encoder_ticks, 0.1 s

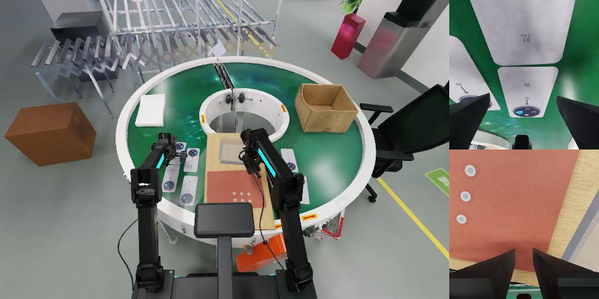R joints 18 136 131 -84 1 92, 444 -116 111, 1 0 -100, 96 27 1, 20. L joints 4 140 111 -31 6 8, 587 273 33, 51 -6 -86, 11 99 0, 82. Camera -104 27 922, 64 -2 -76, -1 -100 2
2258,3594,3536,1098,2062,3092,20,2089,3641,3315,1693,2114,2136,82

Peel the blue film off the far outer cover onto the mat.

2258,3594,3536,1098,2062,3092,20,2089,3643,3308,1701,2114,2136,84
